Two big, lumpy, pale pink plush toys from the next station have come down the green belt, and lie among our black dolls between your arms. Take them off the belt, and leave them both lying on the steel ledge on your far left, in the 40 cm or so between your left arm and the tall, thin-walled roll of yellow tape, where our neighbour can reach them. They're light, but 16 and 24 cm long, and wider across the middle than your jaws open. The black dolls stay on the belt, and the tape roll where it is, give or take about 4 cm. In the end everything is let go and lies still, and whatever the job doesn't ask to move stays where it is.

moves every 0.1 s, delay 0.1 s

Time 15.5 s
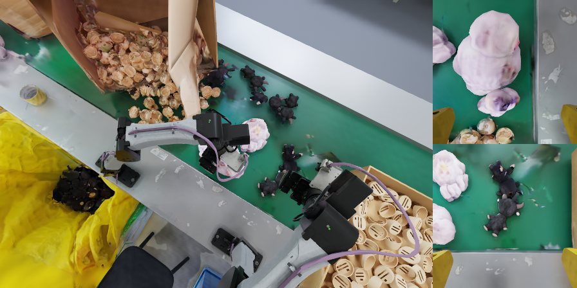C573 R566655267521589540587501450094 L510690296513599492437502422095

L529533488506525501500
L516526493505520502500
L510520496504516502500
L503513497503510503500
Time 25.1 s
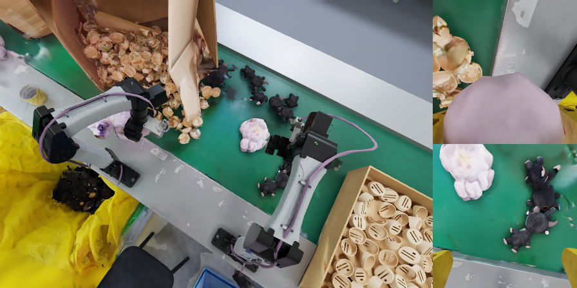C573 R559676302502598521595505469094 L416697333471595491485486402077

R486531552495495500500 L422496520504460507490
R485533551496495499500 L424497514503458506490
R485534550497496499500 L426498511502456506490
R484536548498496498500 L429500508502455506490
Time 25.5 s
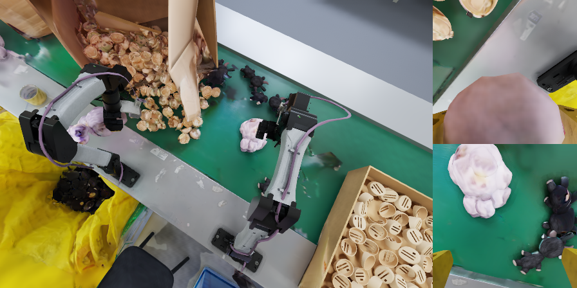C573 R554688319500599516597504476094 L391696340475595480535490407077

R484537548498496498500 L432502509501454505490
R486536543499497498500 L435502510503452506490
R488534539500497498500 L438500511505451506490
R491528528 L442497510506450508490
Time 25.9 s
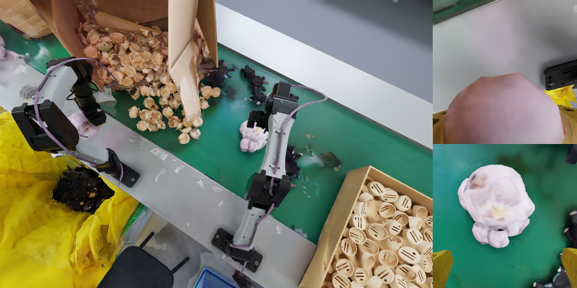C573 R549700334501599515598502481094 L369698342485594470578493437077

R493521522500499498500 L444496510507449509490
R496512514 L448495509507448509490
R498506506 L450495508507446509490
R499503503 L452494508508445510490
